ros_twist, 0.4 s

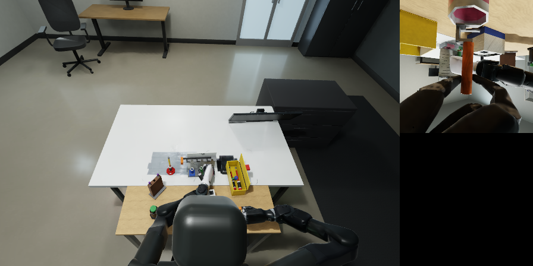R 318 -186 135, 68 61 -41, -68 73 -4, 15, tips 5 102 174, 6 138 191, -8 97 125, -27 96 127, -46 98 126. L 599 20 53, 60 52 -60, 64 -77 -2, 20, tips 37 100 156, 39 145 166, 39 104 106, 57 107 99, 74 111 95. Camera -47 37 1144, 66 0 -75, 3 -100 3

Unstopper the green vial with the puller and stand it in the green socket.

right_twist: {linear: {x: 0.006, y: 0.007, z: -0.037}, angular: {x: -0.02, y: 0.02, z: 0.00}}
right_gripper: {position: 0.000}
right_thumb: {thumb_x: 0.000, thumb_y: 0.000, thumb_z: 0.000}
right_index: {index_x: 0.000, index_y: 0.000, index_z: 0.000}
right_middle: {middle_x: 0.000, middle_y: 0.000, middle_z: 0.000}
right_ring: {ring_x: 0.000, ring_y: 0.000, ring_z: 0.000}
right_little: {little_x: 0.000, little_y: 0.000, little_z: 0.000}
left_twist: {linear: {x: -0.001, y: 0.000, z: -0.001}, angular: {x: 0.00, y: 0.00, z: 0.00}}
left_gripper: {position: 0.035}
left_thumb: {thumb_x: 0.000, thumb_y: -0.005, thumb_z: 0.001}
left_index: {index_x: 0.001, index_y: 0.010, index_z: 0.002}
left_middle: {middle_x: 0.000, middle_y: 0.000, middle_z: 0.000}
left_ring: {ring_x: 0.000, ring_y: 0.000, ring_z: 0.000}
left_little: {little_x: 0.000, little_y: 0.000, little_z: 0.000}
